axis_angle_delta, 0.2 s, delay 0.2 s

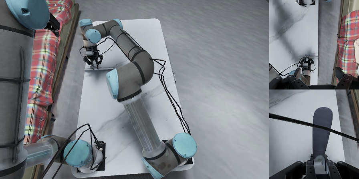R 593 230 112, -32 0 -95, 0 100 0, 26. L 378 306 568, 29 0 -96, 0 100 0, 88. Camera -138 -11 961, 52 -3 -85, -7 -100 -1

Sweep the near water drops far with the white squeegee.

right position: 0.2 -0.1 3.5; rotation: -0.03 1.00 0.05 3.3; gripper: 0.0
left position: 0.0 0.0 0.0
